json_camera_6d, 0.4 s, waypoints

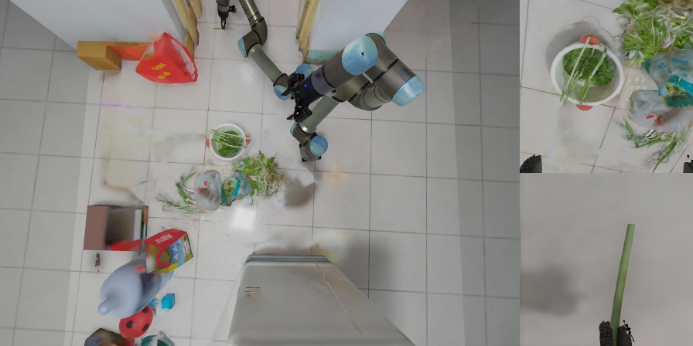R -269 -1075 1466, -17 7 98, 1 100 -7, 5. L 97 -244 736, -48 14 87, 19 98 -5, 88. Camera 1446, 0 -7 -100
{"right": {"position": [-0.269, -1.075, 1.466], "rotation": [0.985, 0.008, 0.175, 0.006, 0.997, -0.075], "gripper": 0.005}, "left": {"position": [0.097, -0.244, 0.736], "rotation": [0.857, -0.135, 0.497, 0.186, 0.981, -0.053], "gripper": 0.088}}

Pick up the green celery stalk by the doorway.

{"right": {"position": [-0.279, -0.990, 1.395], "rotation": [0.964, -0.159, 0.213, 0.178, 0.981, -0.073], "gripper": 0.000}, "left": {"position": [0.097, -0.244, 0.736], "rotation": [0.857, -0.135, 0.497, 0.186, 0.981, -0.053], "gripper": 0.088}}
